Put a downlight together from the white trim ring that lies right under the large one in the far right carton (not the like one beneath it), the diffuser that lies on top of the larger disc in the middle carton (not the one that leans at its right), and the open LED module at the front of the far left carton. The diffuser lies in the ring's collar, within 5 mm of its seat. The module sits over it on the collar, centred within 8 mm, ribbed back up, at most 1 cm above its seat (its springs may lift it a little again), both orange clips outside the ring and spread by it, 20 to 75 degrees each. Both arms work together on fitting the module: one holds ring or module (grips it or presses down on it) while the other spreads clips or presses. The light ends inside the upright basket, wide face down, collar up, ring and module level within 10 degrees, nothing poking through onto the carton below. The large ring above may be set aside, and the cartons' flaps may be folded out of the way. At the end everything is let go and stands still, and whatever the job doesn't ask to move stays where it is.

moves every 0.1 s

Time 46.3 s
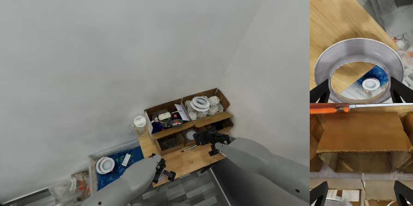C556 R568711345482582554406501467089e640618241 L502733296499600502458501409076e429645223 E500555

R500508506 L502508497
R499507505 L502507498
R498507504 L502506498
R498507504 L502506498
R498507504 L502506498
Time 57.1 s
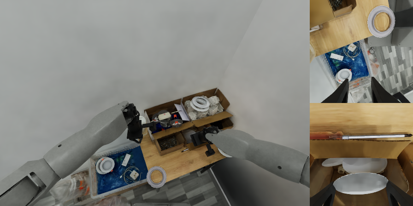C556 R566722341492596528405502467068e635615258 L481692326517595475503474403029e405624256 E500555

R500490474504507500490e515495484 L501498506
R492488469504506502490 L499498508
R492493465503507501490 L502498509
R491495465504508501490 L505498510
R490494467505508502490 L508498511
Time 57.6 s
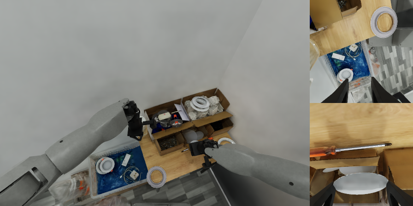C556 R560719326494593537402502480068e639616249 L481691330517596476504475403029e407623260 E500555

R485496469504507501490 L515497517e512497520
R480498472503506501490 L521496522e518496526
R478498477503505501490 L523493525
R472500481502503502490 L527492526
R467501483502502502490 L530496523
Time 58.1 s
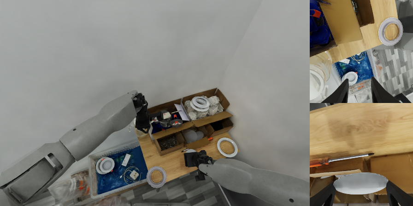C556 R552719314498591542401502489068e637621242 L491690340517596476504475403029e415623269 E500555

R467502484502502501490 L530498520
R465503484502502501490 L532498516
R464504485502502501490 L530498515e525495522
R464504486502503501490 L529499515e524494521
R464504486501503501490 L530498517
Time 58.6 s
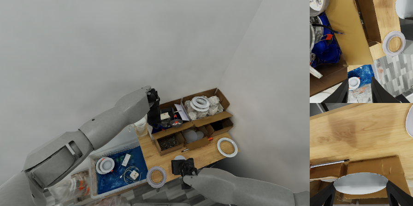C556 R535721305499590545400502493068e626629240 L504691347516595475503474404029e427622279 E500555

R465505486501503501490 L532498518
R465504487502502501490 L534499516
R465505487502502501490 L535500513499501500500
R466506487502503501490 L535501514
R467506488502503501490 L534499515
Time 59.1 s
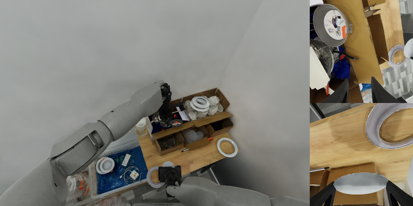C556 R518725298500588547400501498068e614637238 L519691355516595474504473404029e443621286 E500555

R471511490 L533500513
R477514494 L530502511
R484513497 L525504509
R490507500 L516502505
R493507502 L509505502
